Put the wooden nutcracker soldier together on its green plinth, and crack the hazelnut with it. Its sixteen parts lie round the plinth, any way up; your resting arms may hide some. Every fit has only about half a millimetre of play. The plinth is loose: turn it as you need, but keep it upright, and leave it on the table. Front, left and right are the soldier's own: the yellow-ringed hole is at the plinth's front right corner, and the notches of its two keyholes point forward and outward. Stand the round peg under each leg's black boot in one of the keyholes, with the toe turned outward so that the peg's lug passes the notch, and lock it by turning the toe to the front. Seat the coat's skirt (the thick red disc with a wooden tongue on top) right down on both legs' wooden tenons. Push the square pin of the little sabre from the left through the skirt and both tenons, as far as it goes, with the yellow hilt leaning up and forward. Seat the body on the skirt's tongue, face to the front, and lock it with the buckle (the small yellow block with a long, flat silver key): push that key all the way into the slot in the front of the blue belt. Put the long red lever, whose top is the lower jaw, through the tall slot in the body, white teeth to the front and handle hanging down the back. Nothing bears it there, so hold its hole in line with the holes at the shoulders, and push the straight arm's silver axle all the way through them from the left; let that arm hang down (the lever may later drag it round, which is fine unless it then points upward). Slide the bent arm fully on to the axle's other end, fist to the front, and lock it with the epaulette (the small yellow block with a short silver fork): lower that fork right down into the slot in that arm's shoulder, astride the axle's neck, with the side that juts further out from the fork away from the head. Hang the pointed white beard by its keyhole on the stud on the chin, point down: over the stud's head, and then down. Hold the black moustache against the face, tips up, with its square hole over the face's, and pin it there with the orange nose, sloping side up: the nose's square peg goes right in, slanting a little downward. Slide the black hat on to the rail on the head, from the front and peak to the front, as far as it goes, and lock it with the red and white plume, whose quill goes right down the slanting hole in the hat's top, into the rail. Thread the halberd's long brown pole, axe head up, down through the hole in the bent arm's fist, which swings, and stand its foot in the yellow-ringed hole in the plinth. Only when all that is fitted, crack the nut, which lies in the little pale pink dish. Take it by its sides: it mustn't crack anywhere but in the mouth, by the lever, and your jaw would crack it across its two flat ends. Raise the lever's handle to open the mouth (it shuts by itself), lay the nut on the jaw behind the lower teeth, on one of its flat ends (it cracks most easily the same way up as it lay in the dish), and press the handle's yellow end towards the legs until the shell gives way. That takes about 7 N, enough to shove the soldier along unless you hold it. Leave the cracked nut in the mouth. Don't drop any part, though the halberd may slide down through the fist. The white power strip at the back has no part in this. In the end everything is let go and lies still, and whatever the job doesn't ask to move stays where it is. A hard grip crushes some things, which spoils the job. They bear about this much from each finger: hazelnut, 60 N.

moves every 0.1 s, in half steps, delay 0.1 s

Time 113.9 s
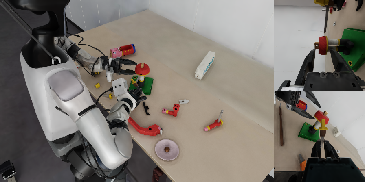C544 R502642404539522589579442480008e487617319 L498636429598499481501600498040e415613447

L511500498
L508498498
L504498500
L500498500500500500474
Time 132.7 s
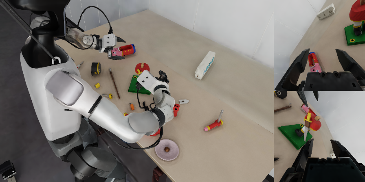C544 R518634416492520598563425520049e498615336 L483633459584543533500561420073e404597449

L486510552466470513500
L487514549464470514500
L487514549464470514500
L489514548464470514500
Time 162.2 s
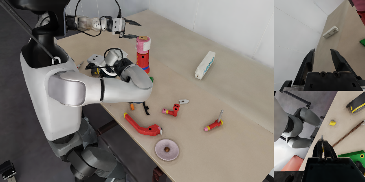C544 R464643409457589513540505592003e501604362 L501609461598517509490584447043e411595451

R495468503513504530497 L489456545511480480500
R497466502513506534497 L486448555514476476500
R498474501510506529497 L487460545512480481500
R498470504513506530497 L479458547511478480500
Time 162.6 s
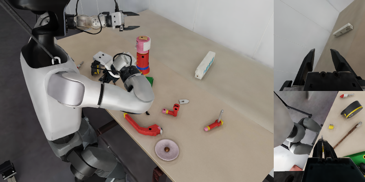C544 R464640408443579521543507590003e502607355 L500601469598502521508587452043e410594451

R498468504513510534497 L473450553514474476500
R498472501512508528497 L476460542512480481500e492508498
R500468504512508528497 L471458542512478481500e492508498
R503468505514512531497 L464444549515474475500
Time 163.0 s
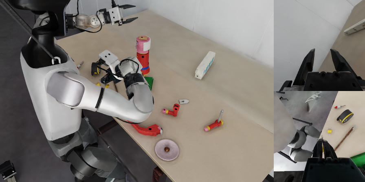C544 R464637409432567529547509588003e501611350 L496595476594489532524588459043e409595451

R502474503511510526497 L473452537513480479500
R503472505512512528497 L466456536513480479500
R506468506514516531497 L453454543515474478500
R505474504511514526497 L462466534513480483500
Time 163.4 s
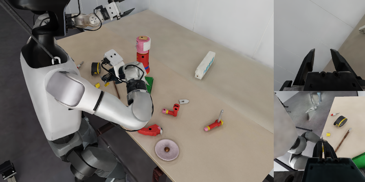C544 R465634409425553538552513584003e500614345 L492587482587474542541586468043e408595450

R506470506512516525497 L457464534512478481500
R507468508514518531497 L445462537515474478500
R505474504511514526497 L456470528512480481500
R507472508511516526497 L448474526511478480500
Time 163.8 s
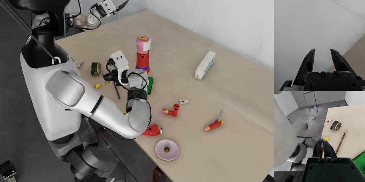C544 R467631410422537551560518578003e497618340 L483581488575459552556581482043e405595450

R508470509511520531497 L435476528514476476500
R506474506510516524497 L448484521511480482500
R508472507510516524497 L445496513508484482500
R509472508510520529498 L433514509507482480500
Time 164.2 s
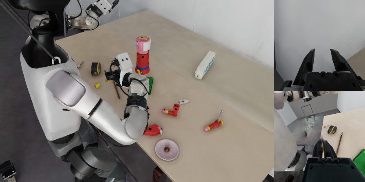C544 R469628411425524561566523572003e494621337 L475579492563448558567574493043e403595449

R506476506510516524497 L447516505505486485500
R508476507509516523497 L464526491499496487500
R509474508509518523498 L469546483494502490500
R508476507507518524497 L473556481491504492500
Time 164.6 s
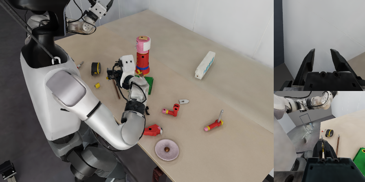C544 R471627413430514570570530565003e491624335 L467583492555443561573568498043e400596448

R508474507509518523498 L487558473488510495500e483524491
R507474508509518523498 L499566466485516497500e486530492
R507474508509520523498 L505566460486520499500
R508474507507520524497 L511556455487522498500
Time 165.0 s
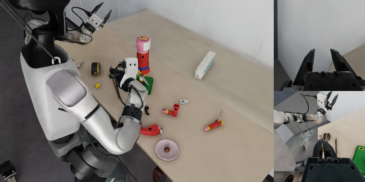C544 R474625414441502581575539554003e487627333 L465596487557448563575564485043e398601446

R509474508507522524498 L515568450482524501500
R507476508509520523498e471522498 L516564451480524502500
R508476509507520524498e469522499 L518562448480526502500
R512476509505522525498 L520564442480528502500
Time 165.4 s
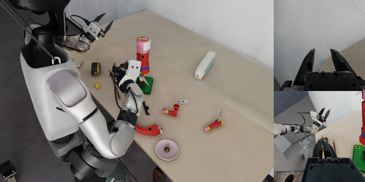C544 R477623416454493589577547543003e483630332 L467606480565454561573560468043e397605445

R508480507503518521498 L519558445481526504500
R508480507505520520498 L516556440480526502500
R509480508504522523498 L517558434478528501500
R507478508505520520498 L516550440482526501500
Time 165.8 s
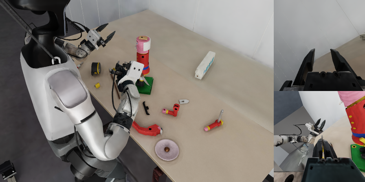C544 R481621418470489595576557531003e478633332 L470615470572460556568554451043e397609443

R508478509505520520498 L516546435482528501500
R512480512504522523497 L515548426479530500500
R508482509503518521498 L511544436481526499500e492528482
R508482509502518520498 L510538429480528498500e491530480
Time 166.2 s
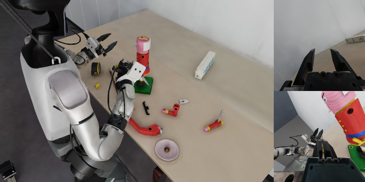C544 R484620420485487598574564520003e474635333 L472621462579464551562548438043e397613442

R509484511502520520498 L509536423479530496500
R503484510505514516498 L507526436484526496500
R497486506504508511498 L507528429481528495500
R494488506503504510498 L505530418476530495500
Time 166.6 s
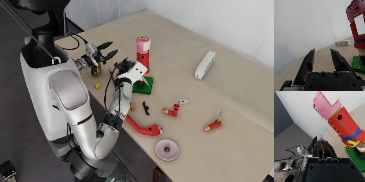C544 R488619422499486599570571510003e471637335 L474625451583466543554537425043e396618438

R489488504503502510498 L504526431482526497500
R483490503504498507498 L501520426481528495500
R480488502505494504498 L499520415476532491500
R480488502504494502498 L496518430480526493500
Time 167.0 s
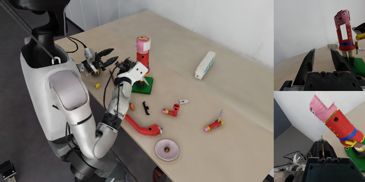C544 R490619422504487599568573507003e470638336 L475627441587465535545526414043e397621436

R480488502504494502498 L493514432483524494500
R480488502505492501498 L493510432482524492500
R484492500504494502498 L494510430481524490500
R489494502 L492508438483522491500
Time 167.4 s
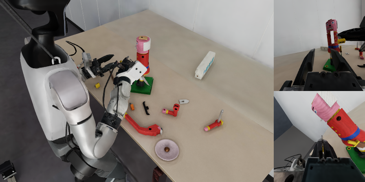C544 R488618422502486599567574509003e469638336 L476628430588461528534512407043e397625433

R494496501 L490506443487520494500
L490506450488518495500
L491506457489516497500
L491508461490514499500e491510480
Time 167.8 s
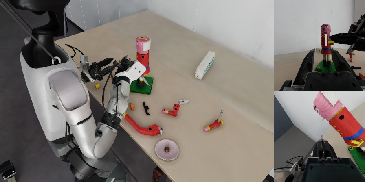C544 R487618422502485599567574510003e469638336 L475627425588458523528505404043e398628431

L492508466491512501500e490508483
L494506469492510498500
L494502469494510497500
L493504465492512498500
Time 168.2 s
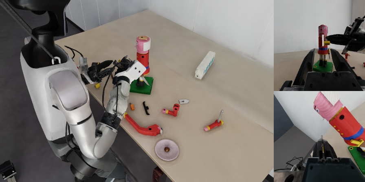C544 R487618422502485599567574510003e469638336 L475628422588457522525502403043e397629429

L494504469493510500500
L494506474494508501500
L492506479495508503500
L493508481495508503500
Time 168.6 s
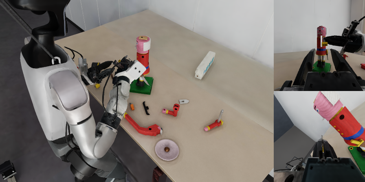C544 R487618422502485599567574510003e469638336 L475627420587456521523500403043e398629428

L493508481495506503500
L494508482495506503500
L496506486
L497502490
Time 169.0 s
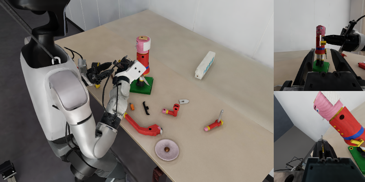C544 R487618422502485599567574510003e469638336 L474628419588457520521499402043e397629428

L497500495
L498500497
hold
hold
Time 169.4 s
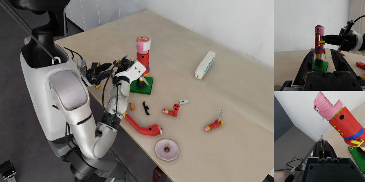C544 R487618422502485599567574510003e469638336 L474628418588457519520498402043e398629428

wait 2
L507496500499502498500
L514492504496502498500
L523488507495504496500
L527488510494502497500
L524488509495502499500
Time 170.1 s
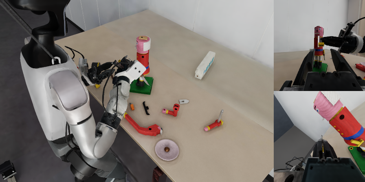C544 R487618422502485599567574510003e469638336 L477626418588455516517497401043e399630429

L521492508
L518492508
L518494508
L517494506
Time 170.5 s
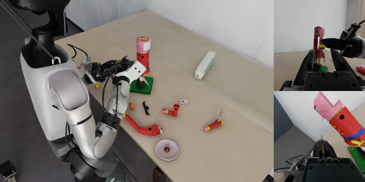C544 R487618422502485599567574510003e469638336 L479625419588455517516496401043e402630430

L515492505
L515492505
L512494505
L507498505
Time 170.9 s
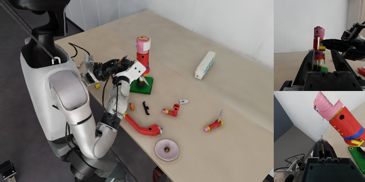C544 R487618422502485599567574510003e469638336 L482624419588456517516496401043e403630431

L504498502499498498466
L504498502499498498466
L503498505499498498479
L503498501500500500490
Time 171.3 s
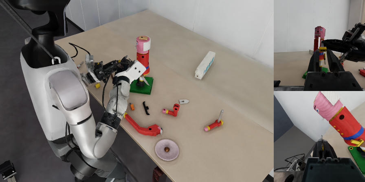C544 R487618422502485599567574510003e469638336 L482624420588456518518494402019e403630431

L503498501500500500490
L503498501500500500490
hold
hold
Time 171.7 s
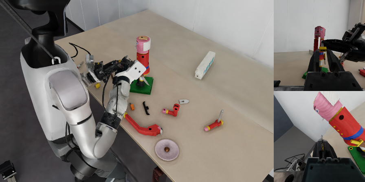C544 R487618422502485599567574509003e469638336 L482624420588456518517494402019e404630431

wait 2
R499502498500498500514
R499502498500498500511
R500500500500500500507
R506502499
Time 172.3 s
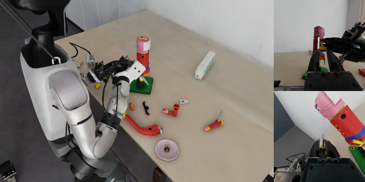C544 R486617422500485599566574511013e469638336 L482624419588456517517495402019e404630431

R506502499
R504500500
R502502496
R502502492
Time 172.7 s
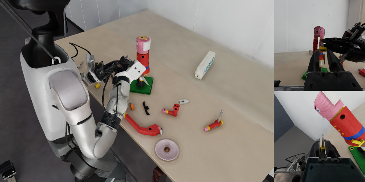C544 R487618422501485599566574510013e469638336 L482624419588456517517495402019e404630431

R500502484
R501498481
R501498481
R502498483
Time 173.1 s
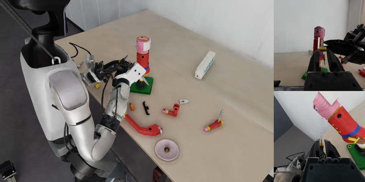C544 R487619420502486599566574509013e468637333 L482623419588455517517495402019e404630431

R501498481
R501496481
R500496484
R499496491
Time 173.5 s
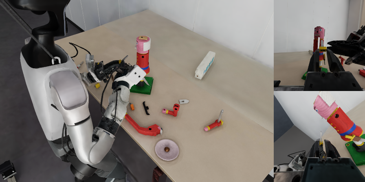C544 R487619417502486599566574509013e467637331 L482623419588455517517495402019e404630431

R500496496
R501496497
R501496497
hold
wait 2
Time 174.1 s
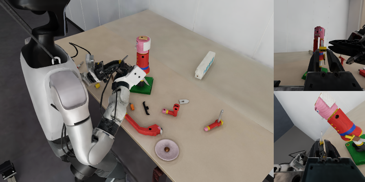C544 R487619416502485599566574510013e467637330 L482624419588456517517495402019e404630431

hold
hold
R496492493499500498540 L499502503502502503490
R495484487499500498540 L500504504502504508490
R494474482495500491535 L501506509506508518490
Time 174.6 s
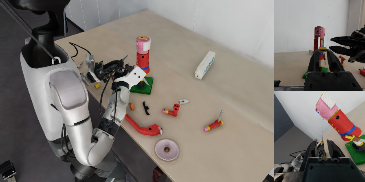C544 R487618415502485599567574510037e468636330 L482624420588457517517496402019e403629432

R496468481492500486516 L502510508508510525490
R503476489486502476506 L503512510507514533490
R510482497484504468500 L504514511507516535490
R518494503481504463500 L503516512504516539490
